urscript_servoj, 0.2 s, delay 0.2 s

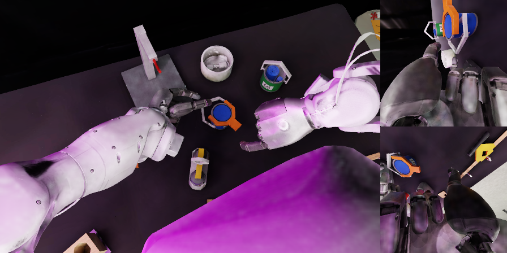R joints 119 -57 -51 119 -137 -10 17, 335 -141 130, 25 -5 -97, -18 -98 0, 82, tips -54 -53 195, -52 -153 200, -24 -81 96, -2 -80 90, 17 -88 80. L joints 93 -23 -41 82 4 -23 -3, 481 -39 73, -8 -91 -40, 66 25 -71, 47, tips -47 69 189, -46 132 194, -24 86 93, -4 87 86, 15 92 76. Camera 187 88 795, 31 -10 -94, -31 -95 0
servoj([2.0794, -0.9864, -0.8859, 2.0787, -2.3962, -0.1706, 0.2918]) # right
rq_move(32) # right
set_thumb([-0.054, -0.053, 0.195]) # right
set_index([-0.052, -0.153, 0.200]) # right
set_middle([-0.024, -0.081, 0.096]) # right
set_ring([-0.002, -0.080, 0.090]) # right
set_little([0.017, -0.088, 0.080]) # right
servoj([1.6178, -0.4094, -0.7113, 1.4305, 0.0619, -0.4081, -0.0485]) # left
rq_move(126) # left
set_thumb([-0.047, 0.069, 0.189]) # left
set_index([-0.046, 0.132, 0.194]) # left
set_middle([-0.024, 0.086, 0.093]) # left
set_ring([-0.004, 0.087, 0.086]) # left
set_little([0.015, 0.092, 0.076]) # left

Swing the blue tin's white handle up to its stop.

servoj([2.0985, -0.9715, -0.9108, 2.0781, -2.3869, -0.1842, 0.2778]) # right
rq_move(26) # right
set_thumb([-0.053, -0.054, 0.195]) # right
servoj([1.5424, -0.3724, -0.6770, 1.3850, 0.0819, -0.4447, 0.0081]) # left
rq_move(119) # left
set_thumb([-0.046, 0.070, 0.188]) # left
set_index([-0.046, 0.131, 0.194]) # left
